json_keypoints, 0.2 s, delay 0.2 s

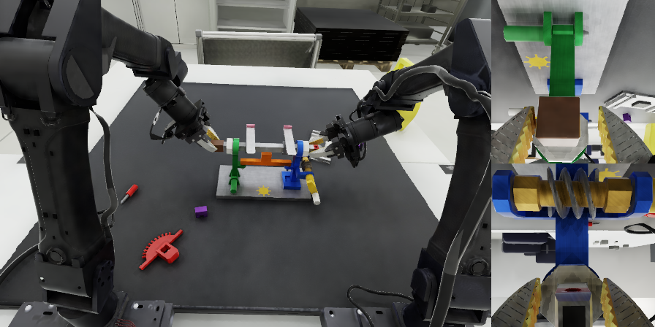R 364 -134 130, 0 87 -49, -100 -1 -1, 33. L 365 116 136, 2 -61 -79, 100 3 0, 35. Camera -155 38 522, 76 -1 -65, 2 -100 4
{"right": {"points": [364.4, -238.3, 188.8, 390.3, -133.4, 130.4, 337.6, -133.8, 129.9]}, "left": {"points": [363.1, 189.4, 230.6, 392.8, 116.6, 135.7, 337.3, 115.0, 135.8]}}

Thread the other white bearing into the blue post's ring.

{"right": {"points": [364.1, -234.9, 191.5, 389.7, -130.1, 132.7, 336.3, -131.1, 131.8]}, "left": {"points": [359.2, 218.3, 212.3, 387.5, 129.1, 131.9, 331.0, 128.8, 132.3]}}
